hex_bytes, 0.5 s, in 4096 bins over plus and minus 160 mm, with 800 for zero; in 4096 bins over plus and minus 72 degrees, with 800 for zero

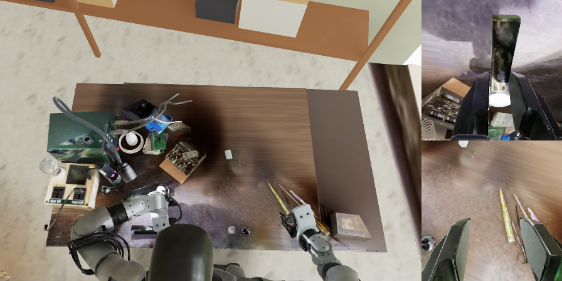R 253 1002 197, -29 61 73, 93 1 36, 43. L -146 1089 253, -3 97 26, -99 0 -13, 16. Camera 1145, 1 92 40, 100 -2 0

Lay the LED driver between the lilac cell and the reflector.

8008008008008008007709974ED784974780C68FED
